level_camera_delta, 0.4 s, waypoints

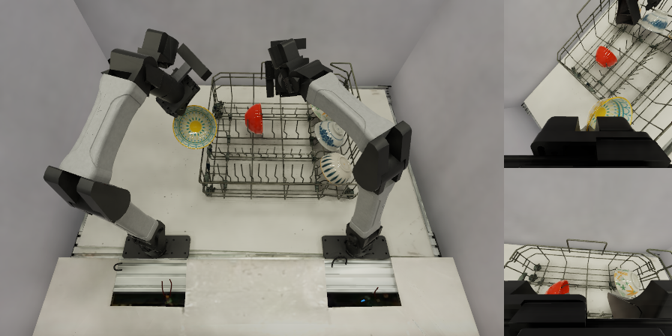R 109 629 628, 2 62 78, 100 -8 3, 74. L -196 579 496, 25 85 46, 66 20 -73, 3. Camera 858, 0 87 49, 100 0 0

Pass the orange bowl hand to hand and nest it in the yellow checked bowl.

R471533492491503493501 L447524497477492483497
